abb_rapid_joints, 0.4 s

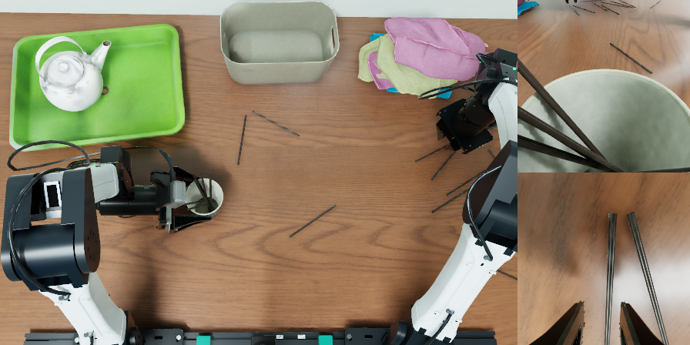R joints -19 132 105 -63 0 43, 418 -400 34, 1 0 -100, -89 -46 -1, 20. L joints 6 114 48 -37 77 103, 274 118 63, 6 -97 -23, -100 -6 0, 66. Camera 44 39 904, 33 -3 -94, -1 -100 3
T_ROB_R: MoveAbsJ [-19.2,131.8,105.1,-62.7,-0.2,42.9], vmax, fine, tool0;
T_ROB_R: g_MoveTo 20.1;
T_ROB_L: MoveAbsJ [5.6,114.5,48.1,-36.7,76.5,103.1], vmax, fine, tool0;
T_ROB_L: g_MoveTo 66.4;

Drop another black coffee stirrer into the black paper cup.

T_ROB_R: MoveAbsJ [-19.4,132.3,101.7,-58.7,-0.4,42.6], vmax, fine, tool0;
T_ROB_R: g_MoveTo 21.2;
T_ROB_L: g_MoveTo 65.5;
